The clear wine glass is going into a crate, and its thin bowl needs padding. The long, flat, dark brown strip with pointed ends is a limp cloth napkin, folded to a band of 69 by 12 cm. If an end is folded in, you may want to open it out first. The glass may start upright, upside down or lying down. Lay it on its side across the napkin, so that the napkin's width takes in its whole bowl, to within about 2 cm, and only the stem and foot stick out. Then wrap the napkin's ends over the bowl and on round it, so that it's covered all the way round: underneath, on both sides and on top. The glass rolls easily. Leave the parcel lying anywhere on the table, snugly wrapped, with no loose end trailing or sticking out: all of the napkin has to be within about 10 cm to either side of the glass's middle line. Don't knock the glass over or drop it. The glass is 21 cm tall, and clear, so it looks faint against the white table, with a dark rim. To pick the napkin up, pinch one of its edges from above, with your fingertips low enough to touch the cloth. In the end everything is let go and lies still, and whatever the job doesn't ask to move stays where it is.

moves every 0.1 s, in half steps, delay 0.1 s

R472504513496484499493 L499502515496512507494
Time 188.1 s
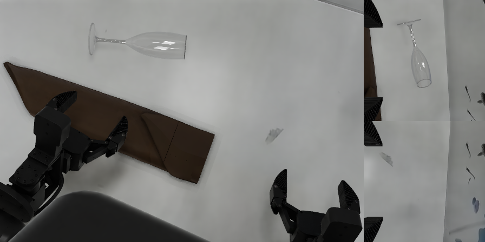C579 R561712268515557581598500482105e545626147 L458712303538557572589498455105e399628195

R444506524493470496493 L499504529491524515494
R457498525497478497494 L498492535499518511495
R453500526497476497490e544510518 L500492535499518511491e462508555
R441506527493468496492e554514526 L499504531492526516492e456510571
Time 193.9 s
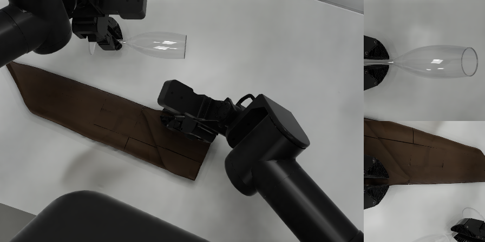C579 R488733299446582520535500594009e562644220 L460732342521598498493500400008e405629280

R500500500500500500492 L500500500500500500493
R500500500500500500492 L498502499500500500493
hold
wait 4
R505458497 L498456499
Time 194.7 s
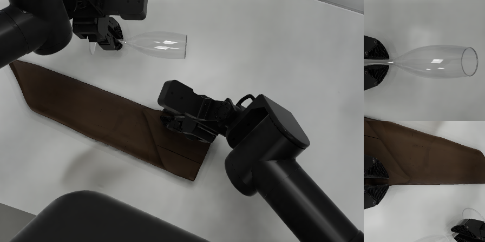C579 R488733299446582520535500594009e562644220 L460732341522598499493500400008e404629280

R511418495 L498410499498498499493
R521410493 L501418485497488495493
R533426490 L503452468494480493493
R540444486 L499478453492480494493
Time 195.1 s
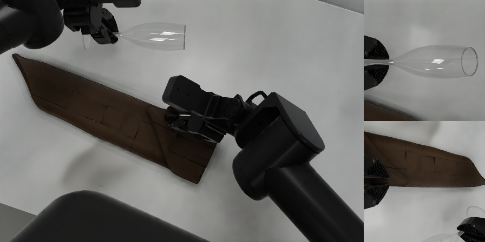C579 R492721297447582519535500594009e569642217 L459719339523597498499498400008e398626279

R545456483 L497486455492480494493
R554466476 L497494453492478494493
R556474476 L497500455492478494493
R556486476 L497500453492478494493
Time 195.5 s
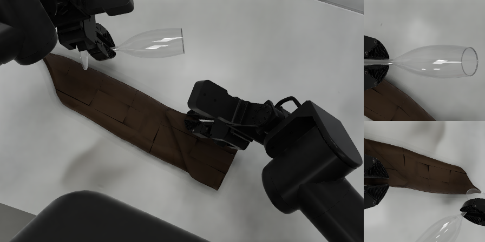C579 R504712292447582520535500594009e579638210 L458718328528596496516491402008e393628272

R560500475 L497498453490476494493
R561508473 L499498453490478494493
R556520476 L499498455492478494493
R552532477 L498500451492478492493
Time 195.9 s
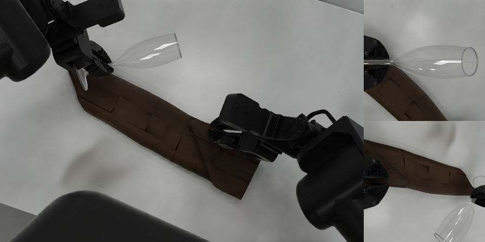C579 R515714287446582520535500594009e586635204 L457717320533594495531485406008e391630264

R552540479 L499500453492478492493
R545548481 L498500451490476494493
R537558485 L497498447490474492493
R530552487 L499498455492480494493
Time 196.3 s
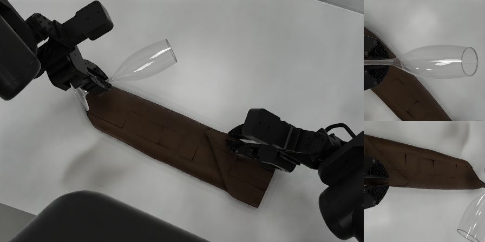C579 R524723283446582520535500594009e588633200 L457717310538592495545477414008e390634253

R520550489 L496500450490476494493
R511552493 L497498439487468491493
R505534495500500500522 L494500427485466489493
R501512498500500500522 L493500430487466491493
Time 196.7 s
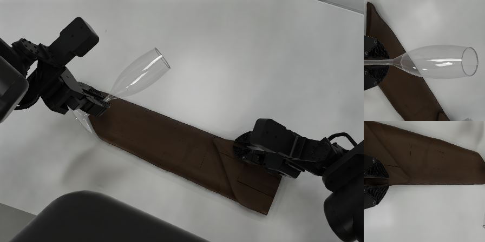C579 R528732282446582520535500594010e587634200 L456717300543590496558469425008e391637241

R499500502500500500524 L493500432487466491493
R499498502500500500513 L495500429485464489493
R501468498500500500506 L493498438487468491493
R506440492 L494498444490472492493
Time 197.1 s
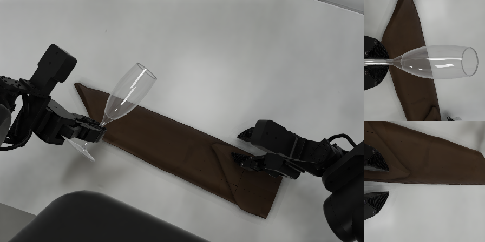C579 R528732281447582520535500594034e587634200 L455717286549587499571459443008e396638222

R509432494 L495498454492478494493
R483458473503500503500 L496500451490478494493
R460476454503502505500 L496500450490474494493
R456490447499502506500 L497500453490478494493e513480445
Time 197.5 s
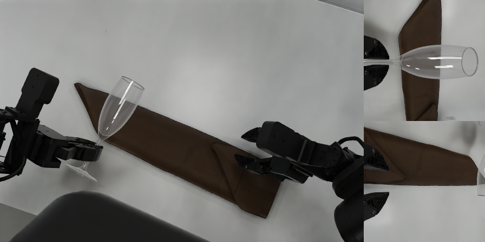C579 R527722278446582521536499593035e591630195 L454717276553585503578453459008e401637208

R455496449501502506500 L498500476495488497493e492484475
R453502452503502505500 L495500497
R452504448501502506500
R469502466
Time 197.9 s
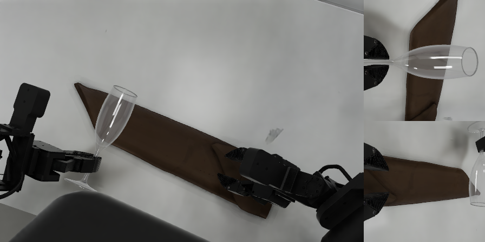C579 R517722267443579524538499592035e591629188 L454717272554584504580450467008e402634203

R475502475
R478500479500500502500 Le479492507
R473500474501500504500e486504477 Le475490508
R476500479e486504479 L494502499
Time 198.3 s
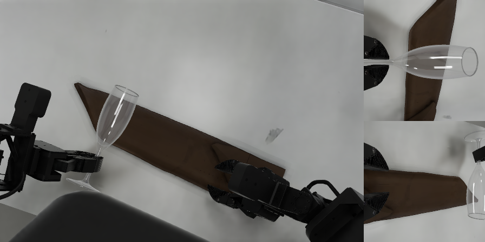C579 R514722263443578524538499592035e590629185 L454717272554584504580450467008e401634203

R480500484501502504500
R485498491 L504498499
R487498491
R487498491 Le473490509
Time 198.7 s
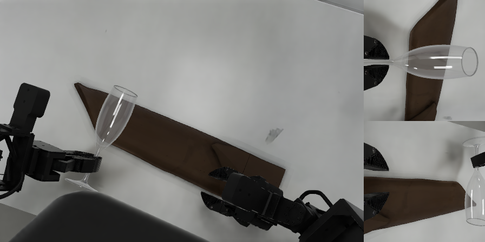C579 R511723260442577525539499592035e588630182 L454717272554584504580450467008e399633204

R487500489 Le471488509
R487500489500500502500 L496502499
R490498494
R494498499 L504498499
